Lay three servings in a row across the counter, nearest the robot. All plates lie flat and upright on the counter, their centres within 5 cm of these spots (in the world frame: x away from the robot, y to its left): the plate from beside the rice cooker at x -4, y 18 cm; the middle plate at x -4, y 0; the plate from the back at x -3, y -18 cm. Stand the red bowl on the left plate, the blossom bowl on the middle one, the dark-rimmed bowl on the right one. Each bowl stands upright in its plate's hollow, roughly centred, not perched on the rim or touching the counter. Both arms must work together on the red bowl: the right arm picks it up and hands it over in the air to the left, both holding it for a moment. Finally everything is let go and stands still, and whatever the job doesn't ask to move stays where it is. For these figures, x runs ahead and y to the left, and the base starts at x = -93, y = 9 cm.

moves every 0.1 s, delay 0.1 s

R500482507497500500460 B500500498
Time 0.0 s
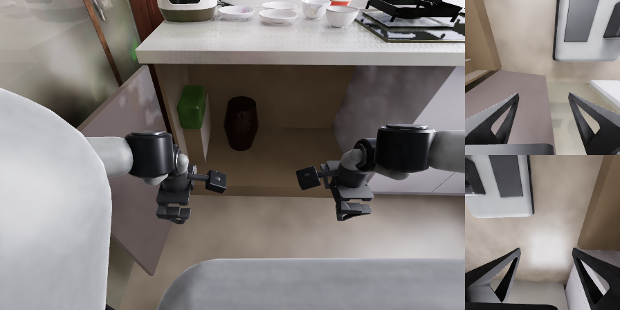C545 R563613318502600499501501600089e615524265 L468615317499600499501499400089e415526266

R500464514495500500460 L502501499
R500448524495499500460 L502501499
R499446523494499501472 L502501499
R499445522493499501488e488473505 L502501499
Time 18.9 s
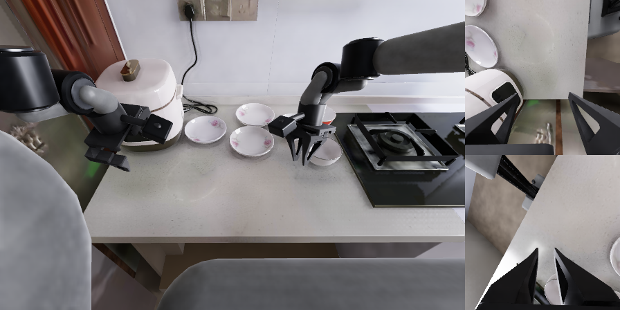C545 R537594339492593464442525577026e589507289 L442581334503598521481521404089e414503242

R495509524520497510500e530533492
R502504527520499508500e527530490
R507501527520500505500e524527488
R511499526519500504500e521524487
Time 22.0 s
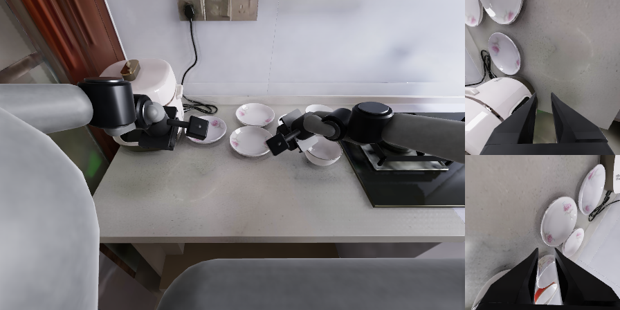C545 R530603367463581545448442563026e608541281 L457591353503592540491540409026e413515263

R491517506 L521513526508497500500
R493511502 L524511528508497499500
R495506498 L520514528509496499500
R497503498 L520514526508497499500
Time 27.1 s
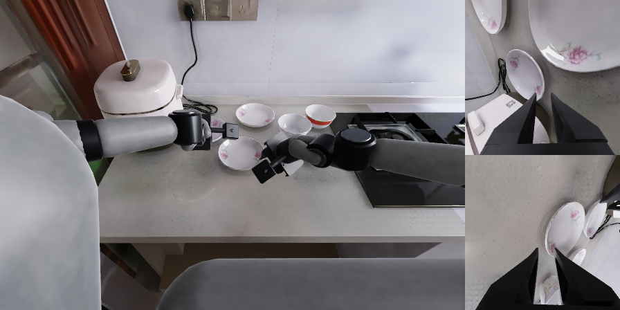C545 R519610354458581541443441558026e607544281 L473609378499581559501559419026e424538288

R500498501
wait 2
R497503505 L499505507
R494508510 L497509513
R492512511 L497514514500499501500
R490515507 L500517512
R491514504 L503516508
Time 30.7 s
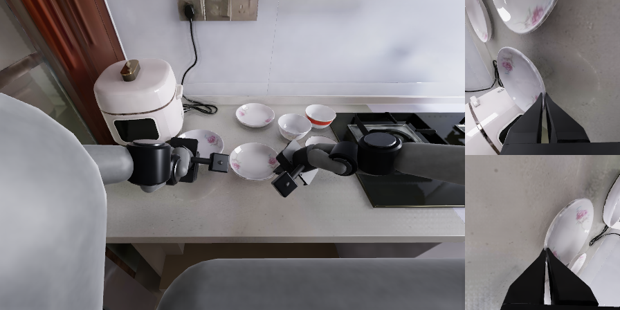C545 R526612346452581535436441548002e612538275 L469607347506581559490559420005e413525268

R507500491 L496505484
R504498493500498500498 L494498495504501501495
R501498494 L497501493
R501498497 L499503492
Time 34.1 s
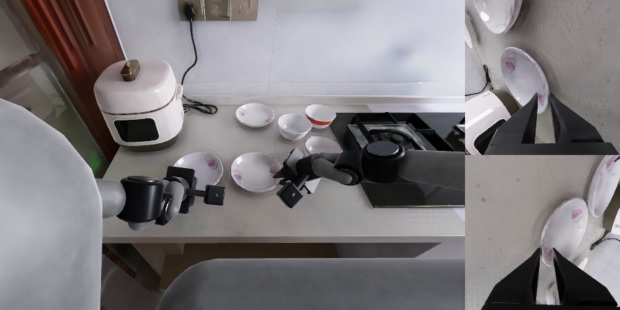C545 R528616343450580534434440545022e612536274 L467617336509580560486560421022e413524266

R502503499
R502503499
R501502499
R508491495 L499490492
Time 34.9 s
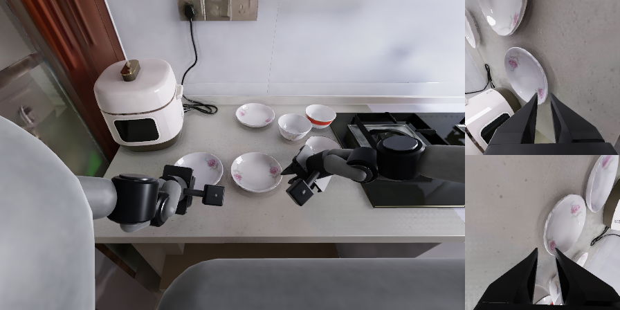C545 R534610341452581534435442549032e614530269 L468611333509581559487559421022e414519264

R526486508494511495500 L523484527500502499500e510497523
R524488511495511495500 L523490527e512499527
R516492507497507496500 L512492519
R516492507497507496500 L514492518
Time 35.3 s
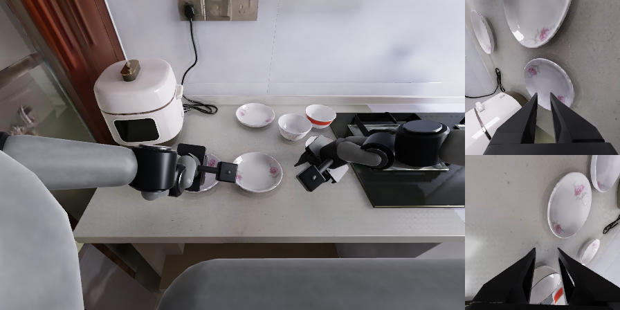C545 R543606343462586533439450562036e614524266 L476605343511580559486560421022e417518271

R520491508495510496500 L515493523
R525488512495511495500 L519490531500501501500
R516491507497507497500 L515496515
R517493507497508497500 L513498515
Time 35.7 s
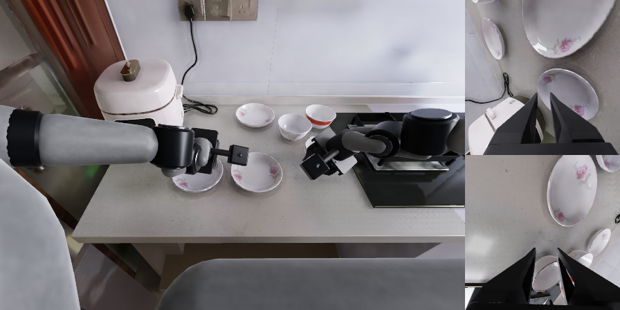C545 R548603345469590531444456571036e614521265 L482602352511580559485560422022e420520278

R521492507495510496500 L515496524
R526489511494511495500e497488500 L520493532
R518491508497507497500 L515498516
R515492507497507497500 L513501515499501500500
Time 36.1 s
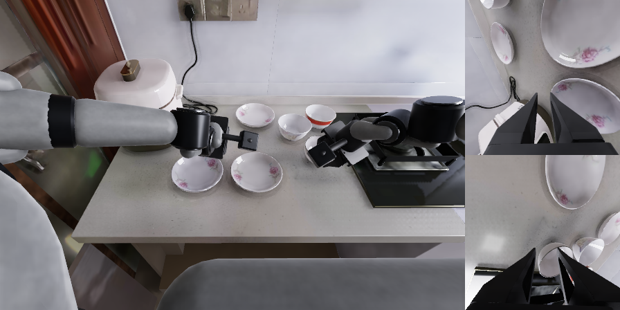C545 R557601349478593529452463580036e614519265 L488599362511579560484561422022e425522285

R515493505494509497500 L515502522
R519490508493511496500 L521499530
R514490509497507497500 L518499517
R511494507497506497500 L517502516499502500500
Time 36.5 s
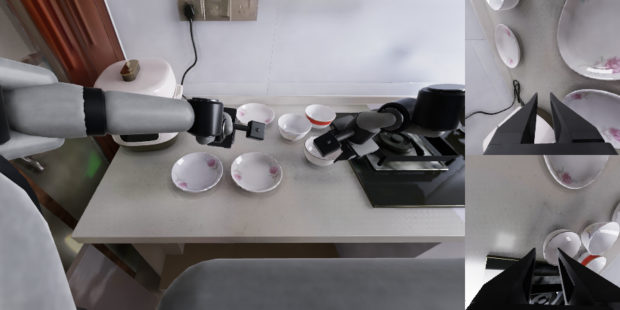C545 R564599351485596524460472587036e613518266 L493599372511580559485560422022e430524292

R514497507495508497500 L517504523
R519495511495510496500 L522502531
R511494508498506498500 L519501516
R502503504499502500500 L518504515499503500500
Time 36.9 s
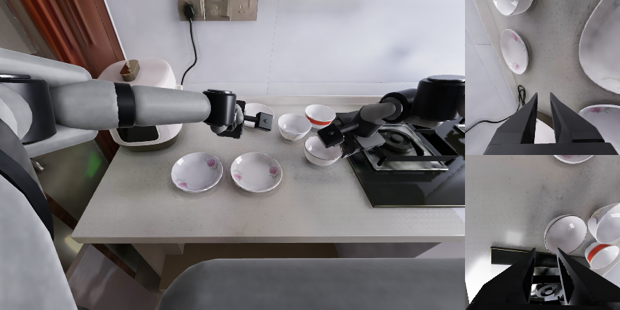C545 R570599354492598520468478592036e612518268 L499599381511580559484560422022e437528298

R500511504499502500500 L518505523
R501516505 L522504530
R500511503 L519502515
R499503501 L516506512
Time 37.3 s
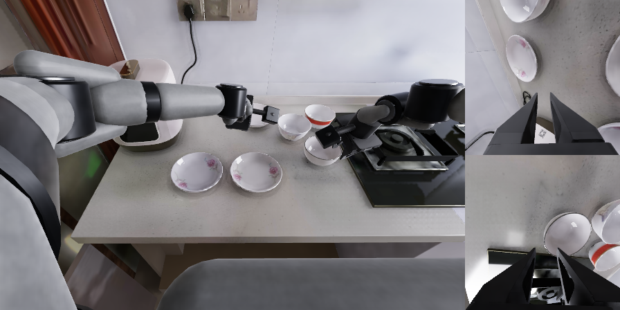C545 R571603355493598519470480593036e612520270 L505601391511580559483560422022e444531303

L512509516
R500498501 L512509519
R500498501 L514507512499502499500
R500498501 L511505508
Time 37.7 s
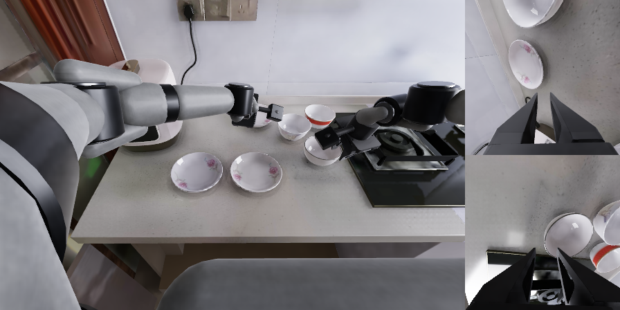C545 R571603355493598519470480593036e612521270 L509604397512580559483560422022e451534306

L506506507
L504507506
L504507504
L503505503
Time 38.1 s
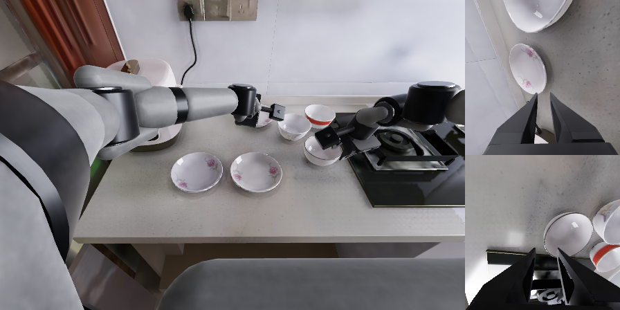C545 R571603355493598519471480593036e612521270 L511606400513580558482560422022e454537307

L502504503
L502504503
L502505503
L503504502
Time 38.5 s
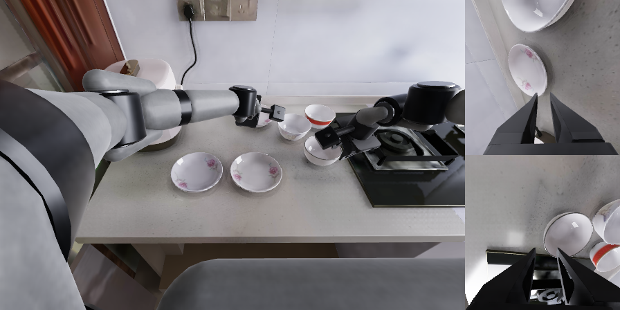C545 R571603356493598519471480593036e612521270 L511608402513580558482560422022e456538307

L502503501
L502501500
hold
hold
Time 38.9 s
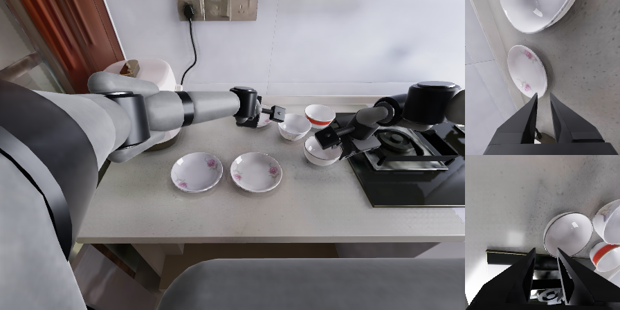C545 R571603356493598519471480593036e612521270 L512608402513580558482560422022e457539308

hold
L503506504500501501506
L505513508500501501506
R498509500 L507518508
R496519500 L508518507
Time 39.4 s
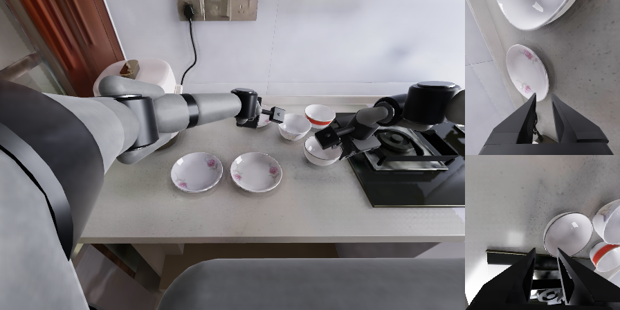C545 R571603356493598520471479593036e612521271 L512612405512580558481560422027e460541308

R494523499 L507514507
R496523499 L505510506
R498517501 L504508505
R498515501 L503508505
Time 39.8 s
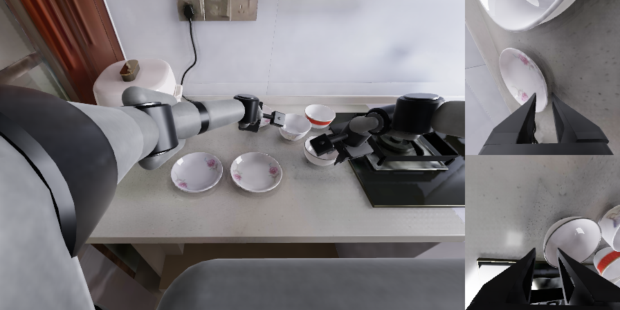C545 R570610357493598520470479593036e611525273 L514617408512581558481559422027e465545309

R498510500498500500464 L502505503500500499472
R499506499498500500464 L502501501500500499472
R499503498499500500479 L502498501501500500486
R499502498 L501499500
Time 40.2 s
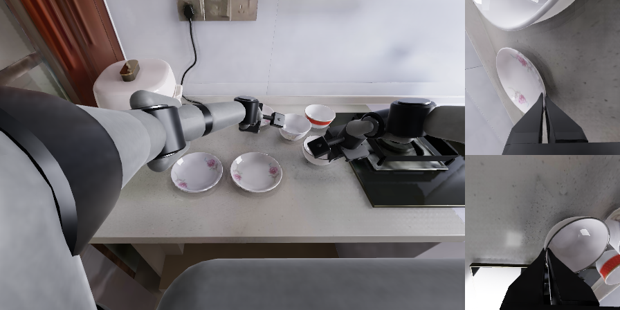C545 R569612358493598520471479593003e611527274 L514619409513581558481559421002e467546310

R500502497
R500502497
R501490498 L501487500
R502479498 L500475500
R507462499 L501457501
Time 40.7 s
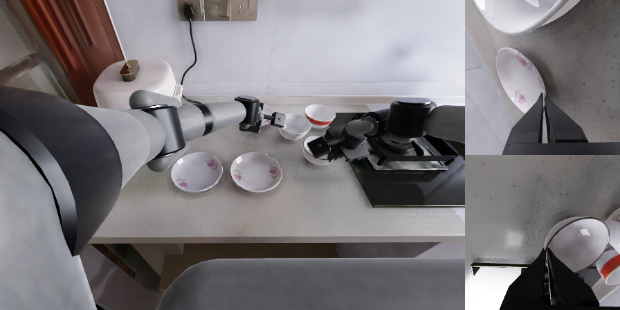C545 R569612357493598519471480594003e611525274 L515617408513581557481559421002e467544310

R511448502 L498447503
R526448505 L499441500
R538455505 L501440495501501500498
R542476500 L508459483501503500498
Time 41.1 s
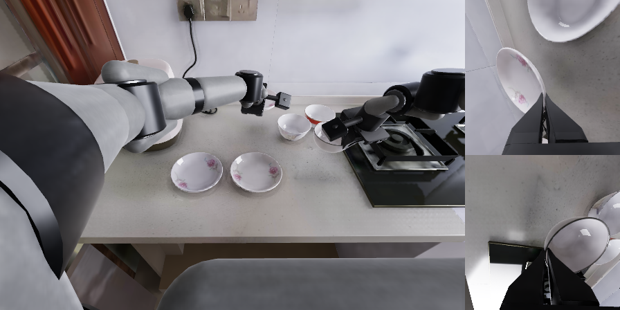C545 R575596357493598518470480593003e612518269 L516598408514581557481559422002e462535309

R542489501 L511480473501505501498
R536494501 L514493468499505501498
R527495501 L513495469500505500498
R522495501 L513492471502505500498
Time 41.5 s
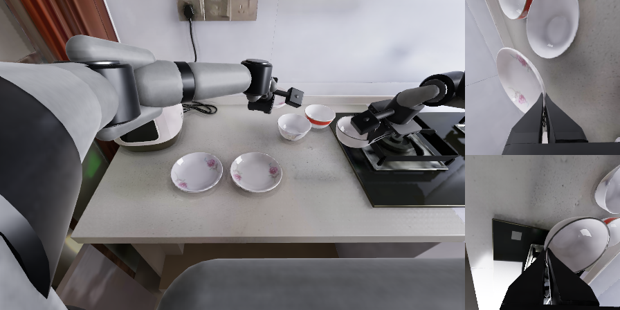C545 R590593357494598518470481593003e613515264 L522592396517582555475558422002e456528307

R517494502 L514493470502505500498
R511494503 L508496482501503500498
R505494503 L509497481501503499498
R500494502 L511497475502504500498
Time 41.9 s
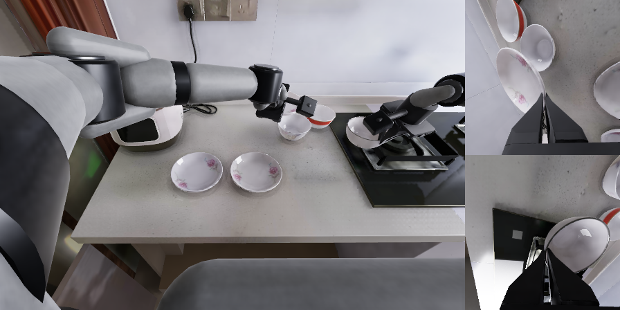C545 R596593356494598518470482594003e614514263 L528590386521581554470558424002e453526306

R499493503 L517495468501506500498
R499493503 L512496479501504499498
R500495502 L510496481501503499498e496501499
R500497501 L509497476501503500498
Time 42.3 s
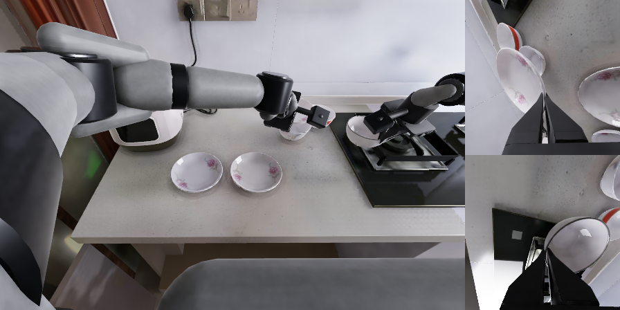C545 R596593357494598518470481594003e614514263 L533590375525581553465558427002e452525305

R500498501 L516498467501505500498
R499498501 L512499478501504500498
L511500480501504500498
L514502476501504499498
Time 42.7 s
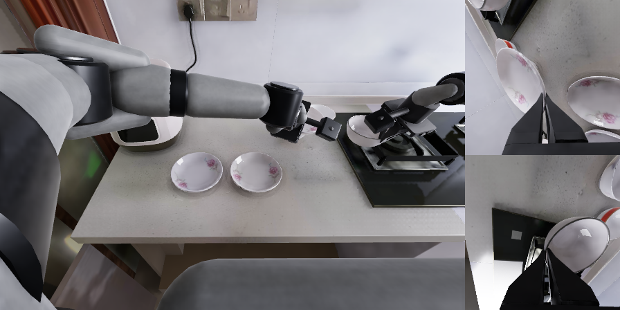C545 R596592357493598519470480593003e614514263 L537591365527582551461558428002e451526304

L518503468501506499498
L512503478501504500498
L510509483501503500498
L510517482501503499498
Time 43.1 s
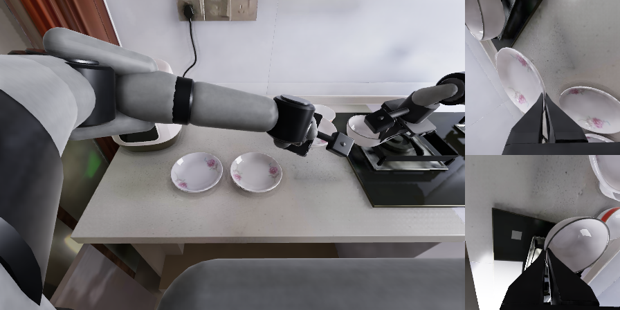C545 R596592357493598519470480593003e614514263 L542593356530582549457558431002e452527305

L515522475501504499498
L511516481500503499498
L510512488501503499498
L509512491502502499498
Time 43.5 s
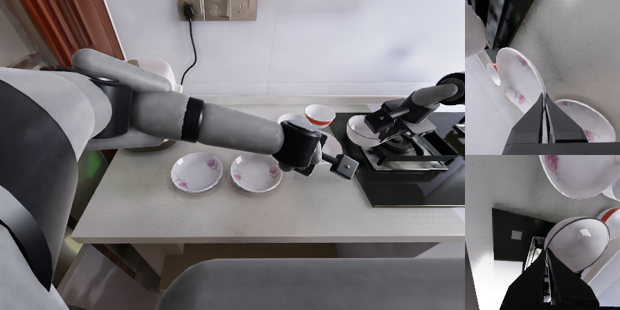C545 R596592357493598519470480593003e614514263 L546602349532582548454557432002e454532306

L508517489502502499498
L505518490
L503510497501501500498
L503507498
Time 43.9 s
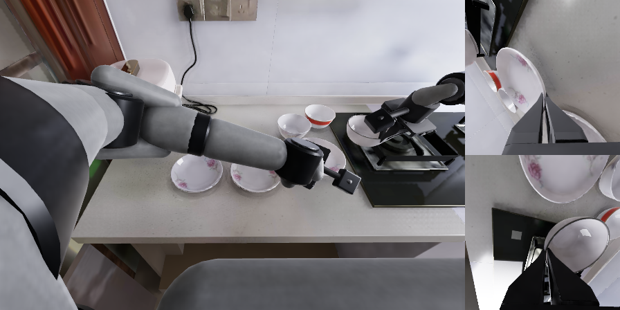C545 R596592357493598519470480593003e614514263 L548609344533582547452558434002e456536306

L503505498
L504505497
L503505497
L501503500
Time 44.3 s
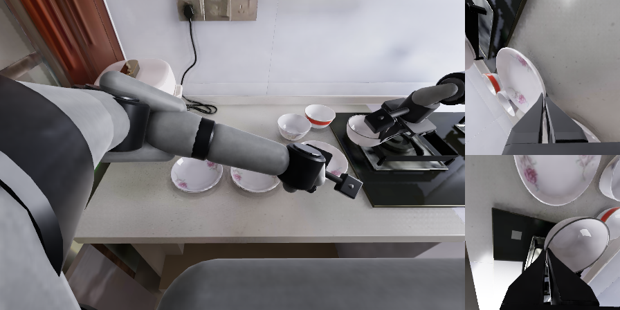C545 R596592357493598519470480593003e614514263 L550611343534582547452558434002e457538307

L500502501502500499498
L501503500
L501503500
L501502500
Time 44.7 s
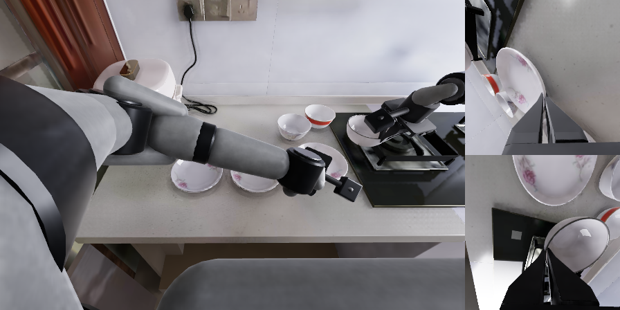C545 R596592357493598519470480593003e614514263 L550612342535581547452558435002e458539307

hold
L500499502
L500499502
L500499502
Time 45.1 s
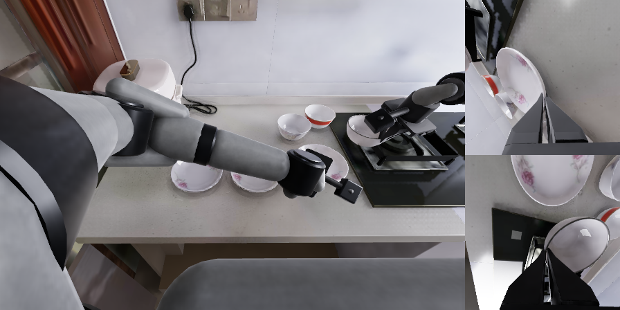C545 R596592357493598519470480593003e614514263 L551613342535581547452559435002e458540307

hold
hold
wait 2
L500505500
L500511500
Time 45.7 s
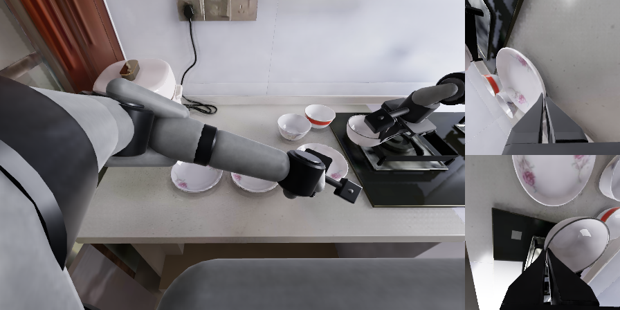C545 R596592357493598519470480593003e614514263 L551613342535580548452560436002e458540307

L499513499
L501510499
L502506499
L503504499
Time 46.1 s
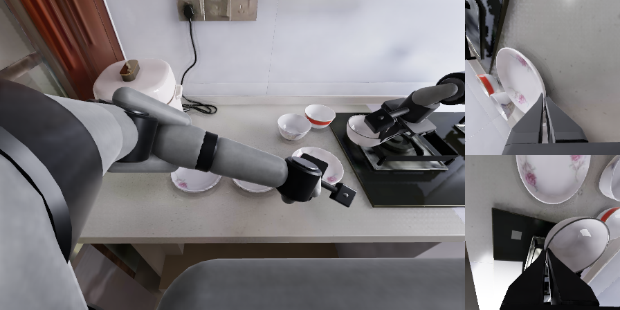C545 R596592357493598519470480593003e614514263 L549618343534580549452559435002e459543306

L502502498499502500521
L502500498499501500521
L501500498499501500516
hold
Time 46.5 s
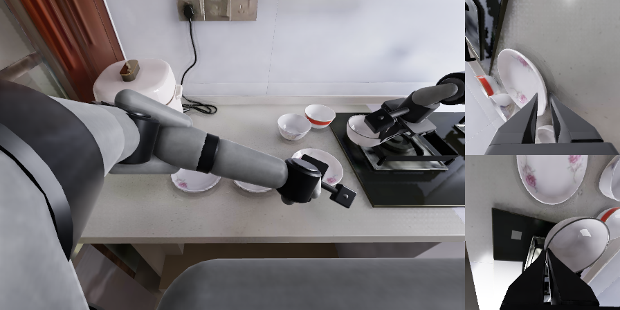C545 R596592357493598519470480593003e614514263 L550618343535580548452559435021e459543306

hold
hold
hold
L496490493
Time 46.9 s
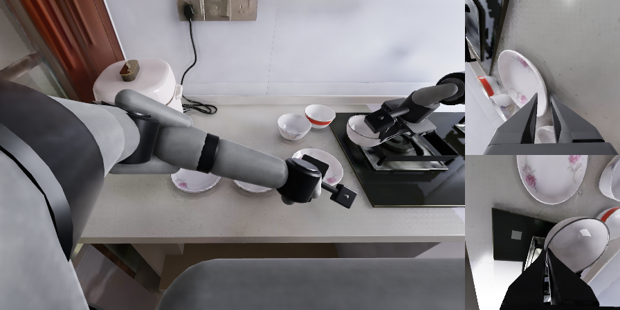C545 R596592357493598519470480593003e614514263 L550618342535580548452560436022e459543306

L491480488
L489474497498498501515
L486474512496496503515
L489478528495495504508
